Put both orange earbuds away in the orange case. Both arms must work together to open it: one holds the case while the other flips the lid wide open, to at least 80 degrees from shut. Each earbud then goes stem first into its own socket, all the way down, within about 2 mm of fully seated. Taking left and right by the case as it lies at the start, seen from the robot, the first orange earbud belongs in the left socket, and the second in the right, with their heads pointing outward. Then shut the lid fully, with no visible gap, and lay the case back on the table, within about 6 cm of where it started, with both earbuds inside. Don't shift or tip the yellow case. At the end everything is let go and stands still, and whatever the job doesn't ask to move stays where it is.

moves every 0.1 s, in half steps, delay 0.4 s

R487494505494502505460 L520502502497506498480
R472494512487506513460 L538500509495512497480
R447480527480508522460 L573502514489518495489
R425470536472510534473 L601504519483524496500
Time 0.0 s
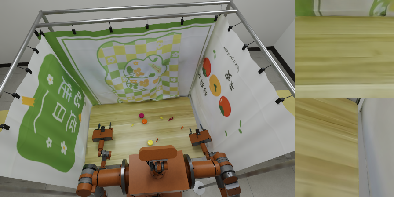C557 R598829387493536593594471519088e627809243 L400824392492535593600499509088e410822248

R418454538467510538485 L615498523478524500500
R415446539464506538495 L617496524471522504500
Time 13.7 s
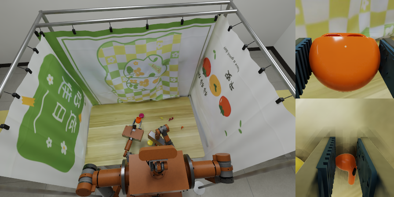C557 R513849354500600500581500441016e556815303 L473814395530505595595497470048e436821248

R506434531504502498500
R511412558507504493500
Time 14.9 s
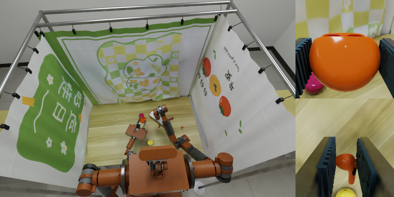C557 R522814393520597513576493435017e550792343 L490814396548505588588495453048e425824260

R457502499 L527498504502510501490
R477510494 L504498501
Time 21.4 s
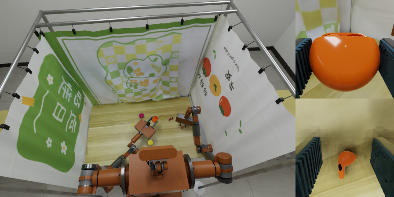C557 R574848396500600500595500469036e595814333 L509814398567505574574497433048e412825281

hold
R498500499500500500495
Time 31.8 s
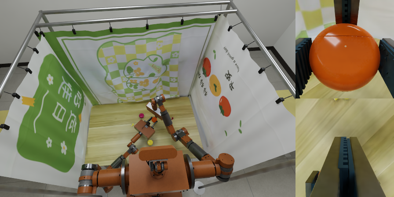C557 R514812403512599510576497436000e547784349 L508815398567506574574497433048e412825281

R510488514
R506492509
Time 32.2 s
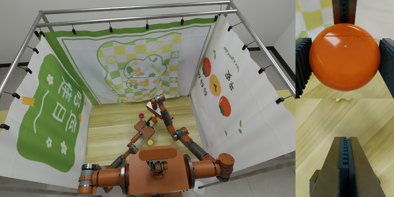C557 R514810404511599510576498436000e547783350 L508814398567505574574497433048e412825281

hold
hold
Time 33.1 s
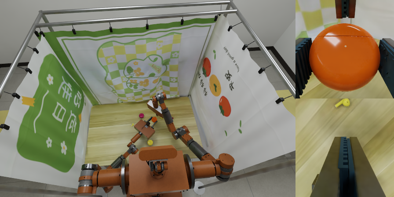C557 R516807406512599509577497436000e549781353 L508814398567505574574497433048e412825281

R597508504501468498531 L439554526456456521490
R588510502501470498519e565530501 L437554527454454517490
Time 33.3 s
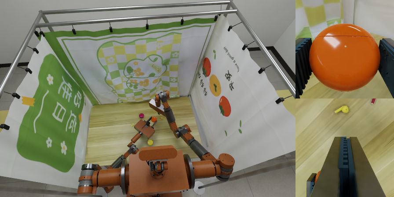C557 R526804408509599511585498447005e556783356 L505818399560516579580497440048e418826279

R565506501500478500507e544522496 L445558528456458511490
R540504501500488500500 L450562526459462506490
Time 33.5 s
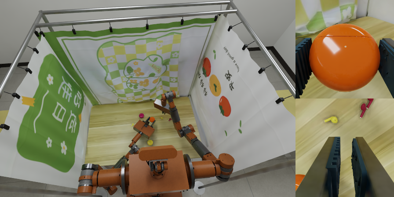C557 R537804408507599512591498459028e565787358 L498825402544534583589497454048e428825277

R520502502500494500500 L469558517476476503490
R506502499 L489556509490490500490
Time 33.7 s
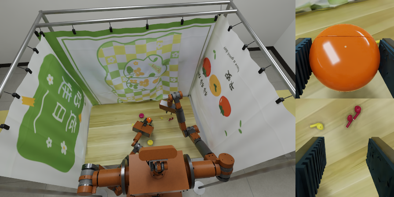C557 R545805409507599513595498470041e571790358 L491831405526551582596497471048e441822279

L493542503494496501490
L497522501e474508509
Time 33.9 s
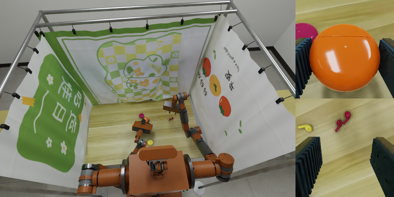C557 R549806409506599514596498473041e574791358 L486838408515562577599496484048e449820282

L498510499e474508509
hold
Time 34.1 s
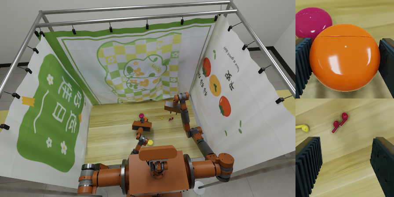C557 R549806409506599514596498474041e574791358 L486842409513564576599495487048e450819283

hold
hold
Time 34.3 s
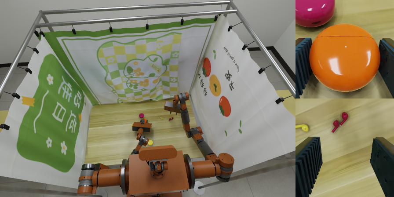C557 R549806409506599514596498474041e574791357 L484846408512565575599495488048e447820283

hold
L500500500500500500514
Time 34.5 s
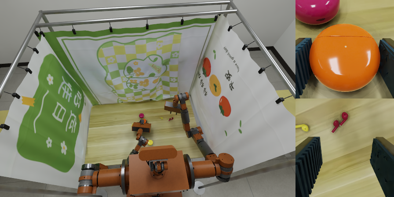C557 R549806409506599514596498474041e574791357 L484846408512565575599496488048e446821284

L500500500500500500514
L500500500500500500511
hold
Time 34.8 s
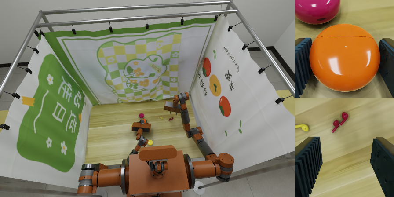C557 R549806409506599514596498474041e574791357 L484846408512565575599496488049e446821284

hold
hold
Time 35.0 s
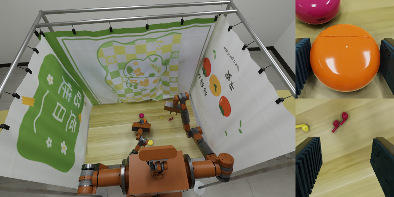C557 R549806409506599514596498474041e574791357 L484846408512565575599496488061e446821284

hold
hold
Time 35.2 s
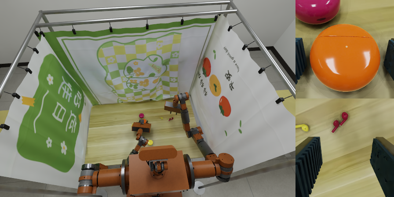C557 R549806409506599514596498474041e574791357 L484846408512565575599496488061e446821283

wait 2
L500482490
L498466482
L495442468
L495422455
L497436462e498502496
L499456473e489504505
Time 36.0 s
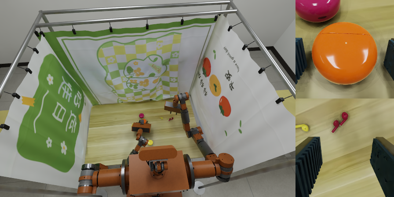C557 R549806409506599514596498474041e574791357 L484843407512565575599496488061e447820283

L498476489
L500492500
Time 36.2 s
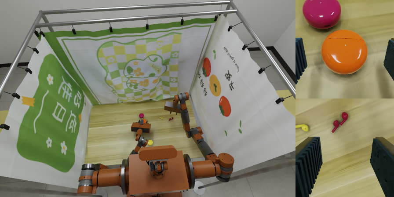C557 R549806409506599514596498474041e574791357 L483832401512565575599496488061e448820281

hold
hold
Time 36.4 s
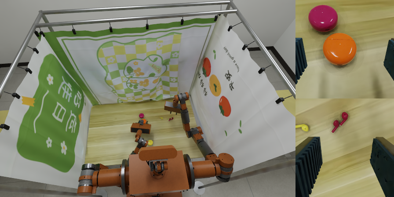C557 R549806409506599514596498474041e574791357 L484829398512566574599495488061e448820281

hold
hold
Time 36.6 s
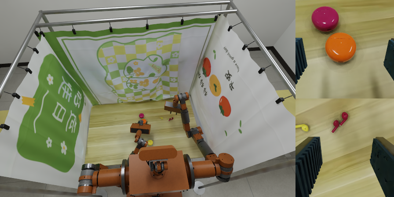C557 R549806409506599514596498474041e574791357 L483828398512565575599495488061e448820281

hold
hold
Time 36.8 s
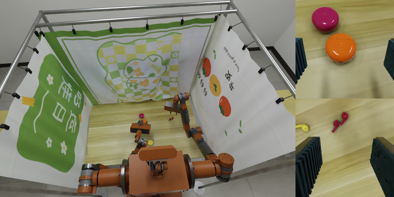C557 R549806409506599514596498474041e574791357 L483828398512565575599495488061e448820281

hold
hold
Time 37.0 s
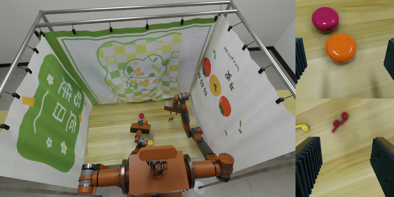C557 R549806409506599514596498474041e574791357 L483828398512565575599495488061e448820281

hold
hold
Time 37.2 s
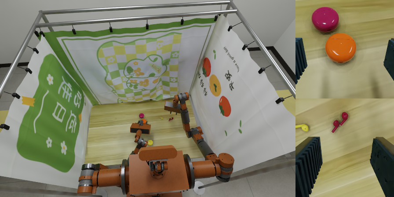C557 R549806409506599514596498474041e574791357 L483828398512565575599495488061e448820281

hold
hold
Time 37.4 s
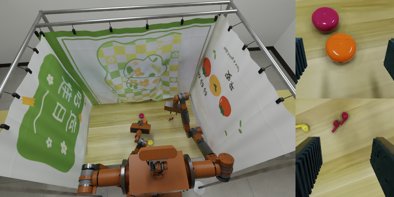C557 R549806409506599514596498474041e574791357 L483828398512565575599495488061e448820281

hold
hold
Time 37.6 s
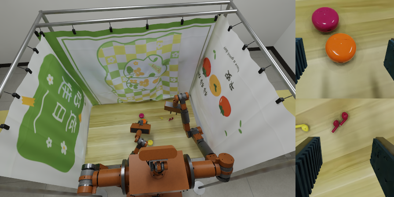C557 R549806409506599513596498474041e574791357 L483828398512565575599495488061e448820281

done
